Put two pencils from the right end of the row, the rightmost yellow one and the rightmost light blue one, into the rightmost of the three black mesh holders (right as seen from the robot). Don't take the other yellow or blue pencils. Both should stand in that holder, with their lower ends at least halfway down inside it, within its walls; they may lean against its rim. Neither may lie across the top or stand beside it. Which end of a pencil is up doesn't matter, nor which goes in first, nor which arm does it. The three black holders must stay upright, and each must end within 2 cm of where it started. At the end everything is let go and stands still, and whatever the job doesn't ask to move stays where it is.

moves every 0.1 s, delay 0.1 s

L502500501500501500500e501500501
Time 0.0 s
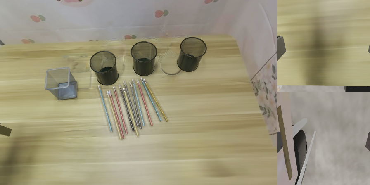C564 R635628273499600501600501502090e644612214 L401623282499600504600501496090e394611225

L510501506500505499500e503499503
R502501500 L518503511500510499500e505498506
L527504516501515498500e508497508
L535504519501520498500e511495511
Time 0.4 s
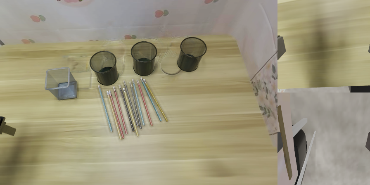C564 R635628273499600501600501502090e644612214 L405624284500600503599501486090e395610226

L543505522500524498500e513493514
L551506523500528498500e515491517
L557507523500531497500e517490518
L562508522500533497500e518489519
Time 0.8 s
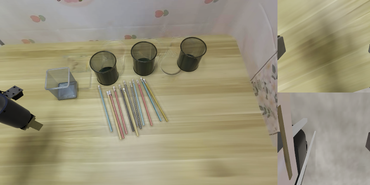C564 R635628273499600501600501502090e644612214 L423627292503600502586498450090e400607232

L566508520500534497500e519487520
L569508516500536497500e521485521
L570509513501537497500e522484521
L569510510501537498500e523482521
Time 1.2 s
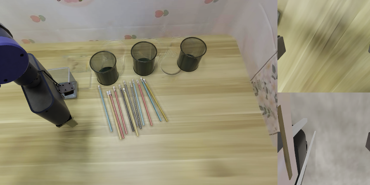C564 R635628273499600501600501502090e644612214 L450631299507600498549495413090e408602240

L567512507500537498500e524480521
L565512505500537498500e525479521
L561512504500535498500e525478520
L555513503500533498500e524477518
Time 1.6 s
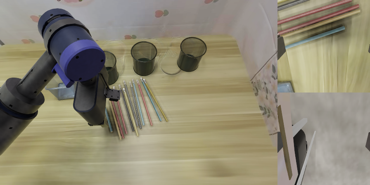C564 R635628273499600501600501502090e644612214 L477637301506600494494494400090e417594249

L550513503501532499500e524476517
L544513504501530499500e524476515
L538512505501528499500e523476514
L532511507502525499500e522476512
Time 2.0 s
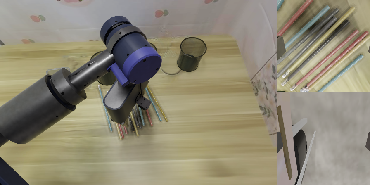C564 R635628273499600501600501502090e644612214 L496644302504600491449494414090e427584255

L527509511502523499500e521477510
L523508513502521500500e521477509
L519506515503519500500e520478508
L515504516504517500500e517480506
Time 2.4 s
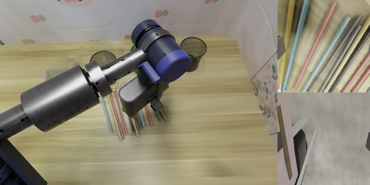C564 R635628273499600501600501502090e644612214 L505648306501600493423496436090e435575259

L512502517504514500500e515482505
L510500516503512500500e514484504
L509499515503509500500e512486503
L508498512503507500500e509490502
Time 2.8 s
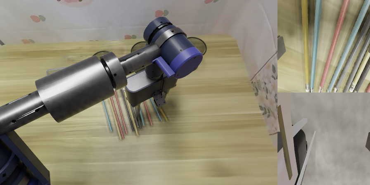C564 R635628273499600501600501502090e644612214 L508650313499600497412498453090e441568261

L506498509502506499500e506493501
L505499505501503499500e503496501
L504499502e502498500
L504499500
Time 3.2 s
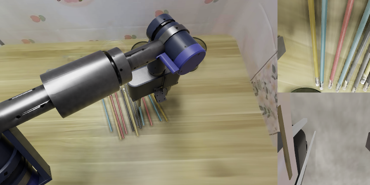C564 R635628273499600501600501502090e644612214 L509650316499600499409499459090e443565262

L504499499
L504499499
L504499500
L502500500
hold
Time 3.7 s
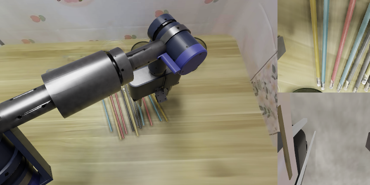C564 R635628273499600501600501502090e644612214 L510650316499600499409499459090e444565262

hold
L501501500500500500460
L502503501501500500460
L503504500501501500460
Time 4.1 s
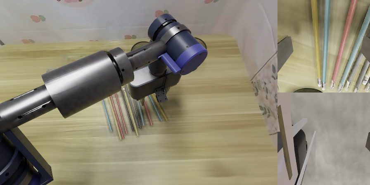C564 R635628273499600501600501502090e644612214 L510650316499600500409499459064e444565262

L502505500500501500476
L502505500500500500488
L502505501500500500495
L502505500
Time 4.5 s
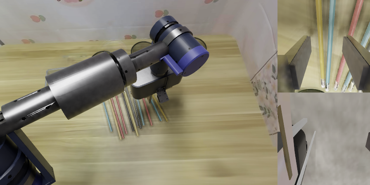C564 R635628273499600501600501502090e644612214 L511651317500600501408500460033e445565261

L501504500
L501504500
L502505500
L501505500e502495501
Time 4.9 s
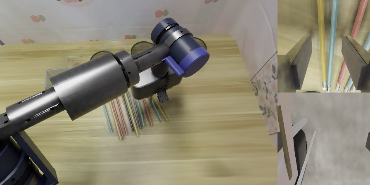C564 R635628273499600501600501502090e644612214 L512652318500600501408500460032e447564260

L501505500e500495502
L500505501
L500504501
L500504500
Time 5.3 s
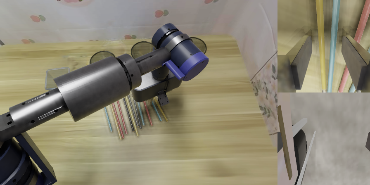C564 R635628273499600501600501502090e644612214 L512655317499600500408499460032e447564260

L500504500
L500503500
L500503500
L500504500
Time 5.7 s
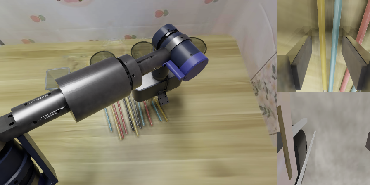C564 R635628273499600501600501502090e644612214 L512656317499600500408500460032e448564260

L500503500
L500502500
L500502500
L500503500
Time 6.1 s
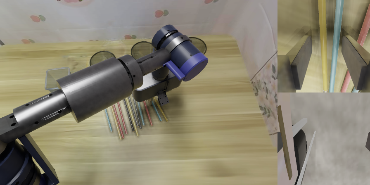C564 R635628273499600501600501502090e644612214 L512657318500600501408500460032e449564260

L500503500e499496502
L500503500e498496503
L500502500
L499502500
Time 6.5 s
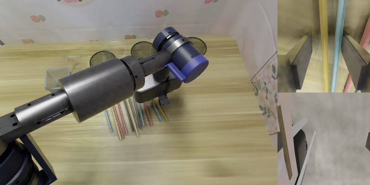C564 R635628273499600501600501502090e644612214 L513658317500600500408500460031e449563260

L500503500
L500503500
L500500500
L500500500
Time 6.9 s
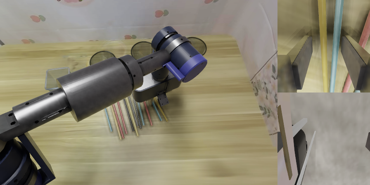C564 R635628273499600501600501502090e644612214 L512658318500600501408500460031e449563260

L501498500
hold
hold
L500500499500500500479
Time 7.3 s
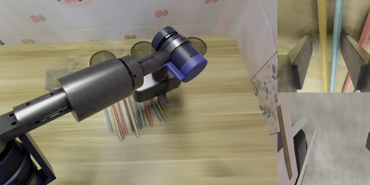C564 R635628273499600501600501502090e644612214 L512658318500600501408500460031e449563260

L500500499500500500479
L500500500500500500493
hold
hold
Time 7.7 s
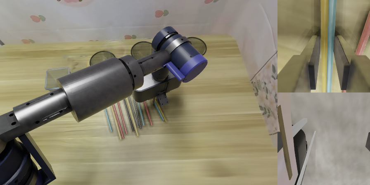C564 R635628273499600501600501502090e644612214 L512658318500600501408500460014e449563260

hold
L500491500500498500506
L501481500499496499500
L501483499497490498500
L502485500496484498500
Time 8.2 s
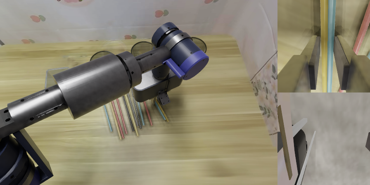C564 R635628273499600501600501502090e644612214 L513654317501600499410500455014e447562261

L503489501496482498500
L504491501496482497500
L505492502496483496500
L505492503496483496500
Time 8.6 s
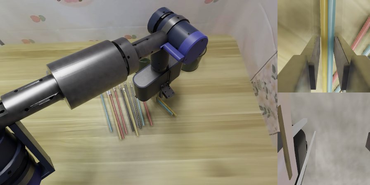C564 R635628273499600501600501502090e644612214 L514649317505600494425500434014e448559262

L505492504496483495500
L506492505496483495500
L507491507497482494500
L509490508497482494500e487497507
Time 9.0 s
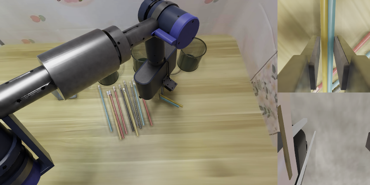C564 R635628273499600501600501502090e644612214 L516646319514599490445499416014e446558264

L509490509497484493500e489496506
L510488511497484492500
L511486514497484491500
L513484515497484491500
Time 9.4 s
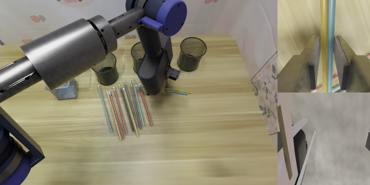C564 R635628273499600501600501502090e644612214 L521642323527596491468500405014e441557266

L516482518498485489500
L518480521499486488500
L519477524499486487500
L521474526499487486500
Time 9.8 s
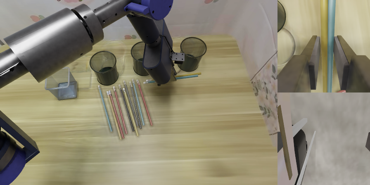C564 R635628273499600501600501502090e644612214 L527635329541591495487500401014e438557267

L523472527500488485500
L523472528501489485500
L522473527501490485500
L522473527502490484500
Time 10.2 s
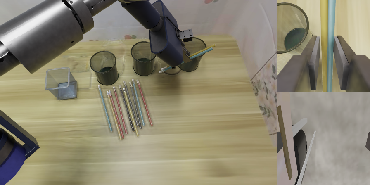C564 R635628273499600501600501502090e644612214 L538623342562578505507500400014e436556268

L521474526503489484500
L519475525503489485500
L517478523503489486500
L517479521504488486500
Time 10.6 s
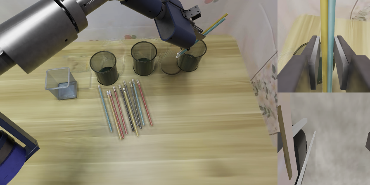C564 R635628273499600501600501502090e644612214 L547611353576562519523501403014e435559268

L516482519505488486500
L514483518505488487500
L513484517506487488500
L512485516507487488500
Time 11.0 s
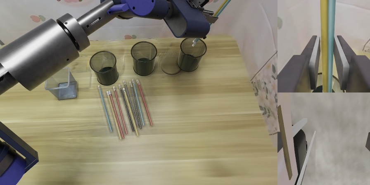C564 R635628273499600501600501502090e644612214 L554602362582543537541500409014e432565266

L510489512506489490500
L509491510505490492500
L506495505504495496500
L502499500
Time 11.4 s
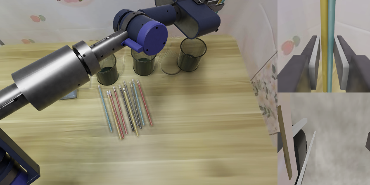C564 R635628273499600501600501502090e644612214 L557597367580529553556500417014e433570263

hold
hold
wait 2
L500502500e501501499
L498506500e501504497
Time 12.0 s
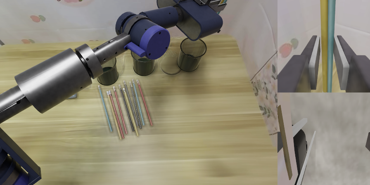C564 R635628273499600501600501502090e644612214 L558597367580528554556501417014e433571262

L495512501e502508495
L493519501e503511493
L491525499e503514490
L490531497e503517488
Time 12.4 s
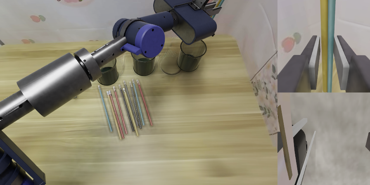C564 R635628273499600501600501502090e644612214 L556602368580527554555502417014e434575260

L490534496e504518487
L491536493e504517487
L492536491e504517487
L493534491e504515487
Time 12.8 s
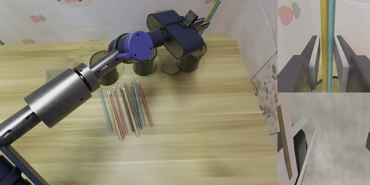C564 R635628273499600501600501502090e644612214 L551616366580527554556502417014e435582255

L495529491e504512489
L496523492e503509492
L498514495e502506495
L499506498e501502498
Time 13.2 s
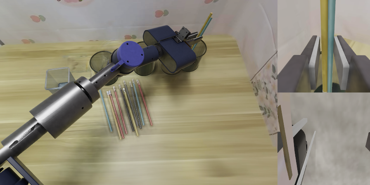C564 R635628273499600501600501502090e644612214 L549627363580527554556502417014e436586251

hold
hold
hold
hold
L500500500500500500514
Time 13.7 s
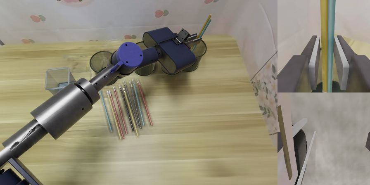C564 R635628273499600501600501502090e644612214 L549627363580527554556501417014e436587250

L500500500500500500512
hold
hold
hold
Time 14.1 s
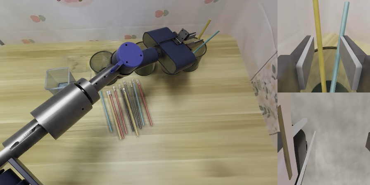C564 R635628273499600501600501502090e644612214 L549627363580527554556501417027e436587250

hold
L496496497
L491492494
L482489488
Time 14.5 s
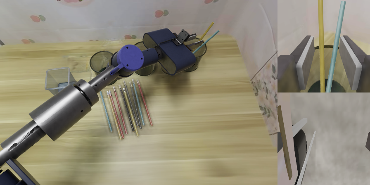C564 R635628273499600501600501502090e644612214 L548627361580527553555500417027e433588250

L476485484
L475485483
L476485485
L485492492
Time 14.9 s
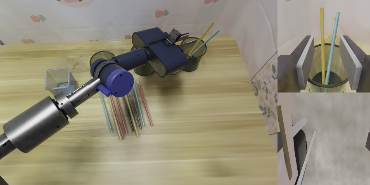C564 R635628273499600501600501502090e644612214 L540620355580527554556500417027e418594248

L495499498
hold
hold
hold
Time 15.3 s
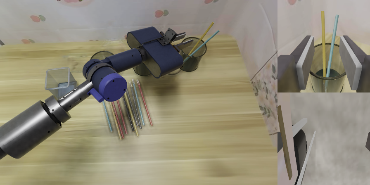C564 R635628273499600501600501502090e644612214 L537618354580527554556501417027e415596246

hold
hold
hold
hold
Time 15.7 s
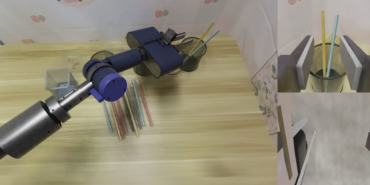C564 R635628273499600501600501502090e644612214 L537618354580527554556501417027e415596246

hold
hold
hold
hold
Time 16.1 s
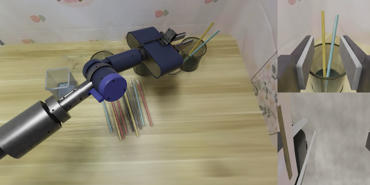C564 R635628273499600501600501502090e644612214 L537618354580527554556501417027e415596246

hold
hold
hold
hold
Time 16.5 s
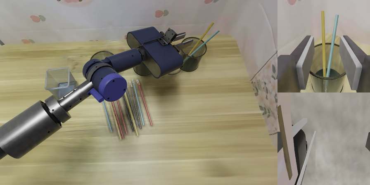C564 R635628273499600501600501502090e644612214 L537618354580527554556501417027e415596246

done
